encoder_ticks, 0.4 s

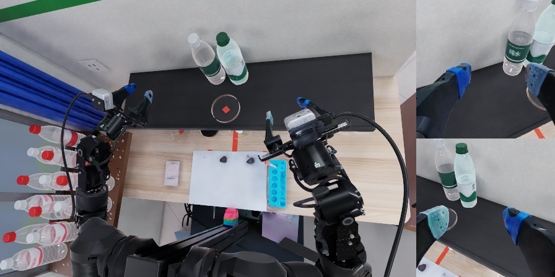R joints 1 42 30 129 67 10 -61, 321 -195 422, 88 40 -25, 41 -91 1, 55. L joints -20 -50 4 112 -59 -1 43, 396 173 392, 89 -39 -25, -40 -92 0, 55. Camera 151 -212 897, 20 34 -92, 8 -94 -33
2060,2528,2395,3513,2813,2162,1352,55,1826,1477,2089,3320,1380,2031,2538,55

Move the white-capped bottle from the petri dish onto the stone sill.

done
